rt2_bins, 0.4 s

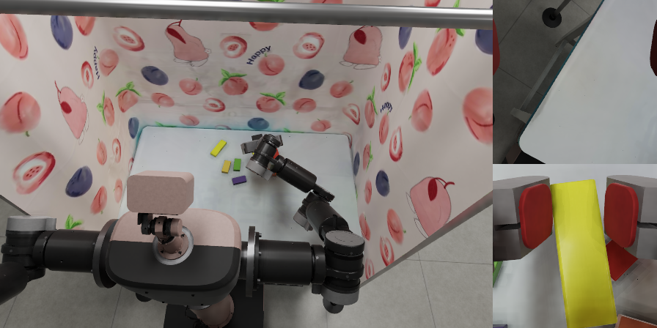R 590 -161 85, 52 14 -84, 27 -96 1, 29. L 262 479 362, 58 -5 -82, 46 -80 38, 104. Camera -209 -175 1231, 53 3 -85, 6 -100 0

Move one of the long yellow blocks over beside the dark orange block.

0 110 101 150 126 128 89 187 128 128 128 128 128 128 0
